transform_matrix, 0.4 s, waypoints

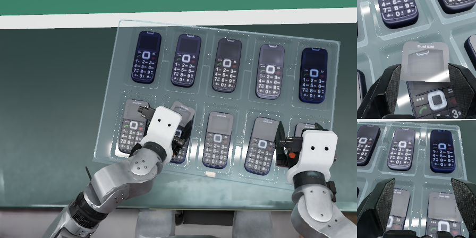R 233 -175 95, 85 -3 -53, -3 -100 0, 60. L 257 53 32, 68 -31 -67, -42 -91 0, 48. Camera 157 -12 703, 14 10 -99, 3 -100 -9
right matrix: 0.527 -0.031 0.850 0.233 -0.017 -1.000 -0.026 -0.175 0.850 0.000 -0.527 0.095; gripper: 0.060
left matrix: 0.609 -0.415 0.676 0.257 -0.275 -0.910 -0.311 0.053 0.744 0.004 -0.668 0.032; gripper: 0.048

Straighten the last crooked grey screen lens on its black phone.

right matrix: 0.531 -0.035 0.846 0.234 -0.018 -0.999 -0.030 -0.175 0.847 0.001 -0.532 0.095; gripper: 0.061
left matrix: 0.656 -0.200 0.728 0.249 -0.133 -0.980 -0.149 0.049 0.743 0.001 -0.669 0.030; gripper: 0.044
